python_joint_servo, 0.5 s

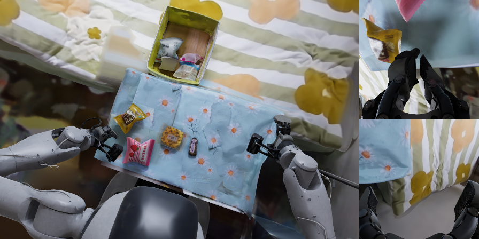R joints -40 -10 32 -110 -78 -37 19, 451 -310 205, 52 29 -80, 82 8 56, 120. L joints 80 -8 -33 -118 108 -19 -6, 238 281 63, 29 -37 -88, -83 35 -42, 0. Camera 285 -3 1450, 7 3 -100, 32 -95 0
right.servo_j([-0.700, -0.181, 0.554, -1.927, -1.358, -0.654, 0.327])
right.gripper.move(0.120)
left.servo_j([1.390, -0.142, -0.578, -2.068, 1.886, -0.330, -0.110])
left.gripper.move(0.000)

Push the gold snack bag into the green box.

right.gripper.move(0.121)
left.servo_j([1.314, -0.375, -0.570, -1.884, 1.962, -0.436, -0.093])
